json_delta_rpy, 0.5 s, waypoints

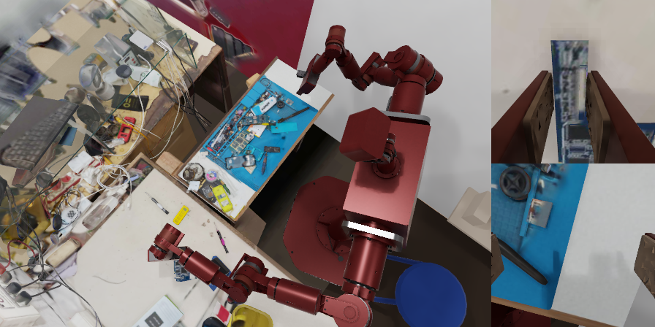R 333 -425 111, 24 0 -97, -2 -100 -1, 74. L 580 423 25, 0 0 -100, -90 -43 0, 17. Camera 298 379 1438, 10 -28 -96, -94 -35 0

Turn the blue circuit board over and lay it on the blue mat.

{"right": {"position": {"x": -1.6, "y": 1.4, "z": -1.0}, "rotation": {"roll": 0.0, "pitch": 0.1, "yaw": 0.0}}, "left": {"position": {"x": 13.7, "y": -27.3, "z": 86.4}, "rotation": {"roll": -0.4, "pitch": -0.8, "yaw": -10.9}, "grip": 0.00}}
